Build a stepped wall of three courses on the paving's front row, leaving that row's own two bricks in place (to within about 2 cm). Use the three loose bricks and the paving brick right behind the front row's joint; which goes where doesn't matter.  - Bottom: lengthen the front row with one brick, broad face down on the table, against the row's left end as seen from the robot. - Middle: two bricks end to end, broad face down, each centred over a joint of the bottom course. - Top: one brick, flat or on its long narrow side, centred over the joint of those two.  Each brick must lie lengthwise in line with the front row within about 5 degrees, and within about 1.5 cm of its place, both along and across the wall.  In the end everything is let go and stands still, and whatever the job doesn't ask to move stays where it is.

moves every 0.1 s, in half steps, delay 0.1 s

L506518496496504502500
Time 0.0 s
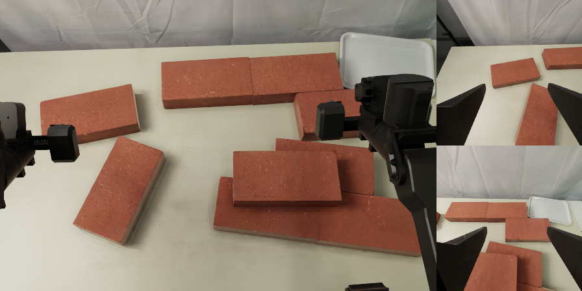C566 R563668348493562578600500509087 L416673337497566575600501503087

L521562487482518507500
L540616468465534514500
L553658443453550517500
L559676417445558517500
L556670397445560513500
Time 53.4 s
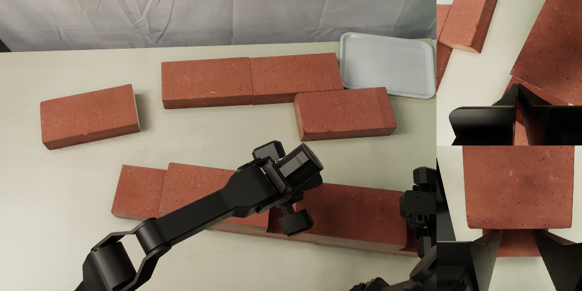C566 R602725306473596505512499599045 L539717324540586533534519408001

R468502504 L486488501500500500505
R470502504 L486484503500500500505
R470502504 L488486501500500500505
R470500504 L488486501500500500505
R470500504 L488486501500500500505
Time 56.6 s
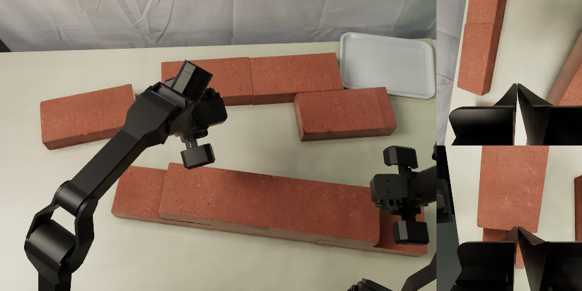C566 R584710311476597506501494600002 L484706358521590539526533409001

L301550585499502526505
L296550565497502524505
L299548547495502522505
L308546527493502520505
L325542512493502516505
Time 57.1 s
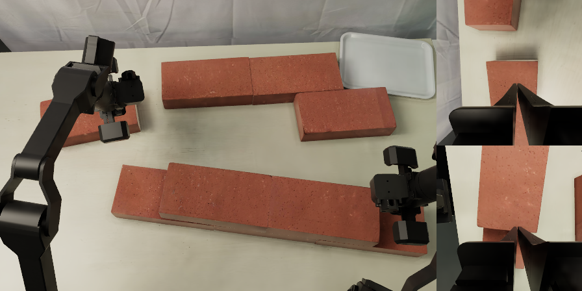C566 R584710311476597506501494600002 L435718375504593536518535408001

L346538501493502514505
L374530493493502512505
L408522491496502508505
L446514493498502504505
L480508497498500502505
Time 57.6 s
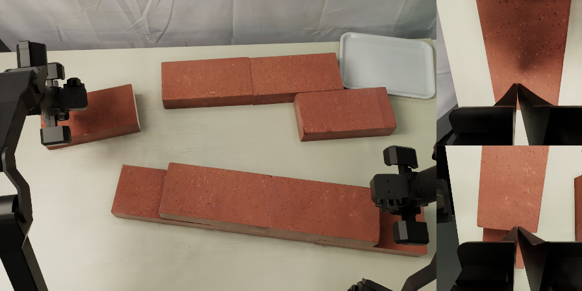C566 R584710311476597506501494600002 L404725375496595532513532406001

L498502500498500500505
L500500500500500500505
L500500500500500500505
L500500500500500500505
L500498502500500500505
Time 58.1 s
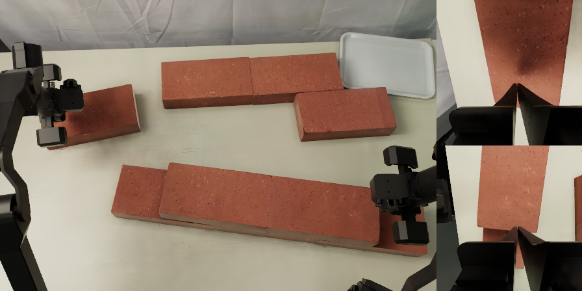C566 R584710311476597506501494600002 L402726375496595531513531406001

L498502498500500500505
L500502498500500500505
L500500500500500500505
L500498502500500500505
L500498500500500500505
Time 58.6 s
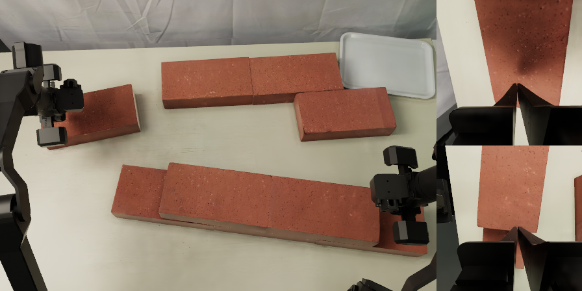C566 R584710311476597506501494600002 L402726375496595531513531406001

L500500498500500500505
L500502498500500500505
L500500500500500500505
L500500500500500500505
L500500500500500500505
